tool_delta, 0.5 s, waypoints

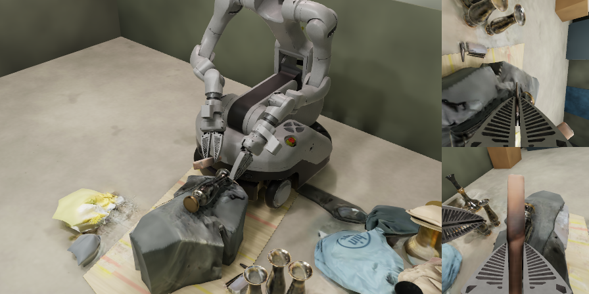R -37 1072 1482, -3 68 -73, -95 20 23, 27. L 48 1070 1367, -55 66 -51, -43 -75 -50, 5. Camera 1470, 0 56 83, 100 0 0

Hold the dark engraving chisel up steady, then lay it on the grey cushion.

R500500500500500500473 L482532500494501496497
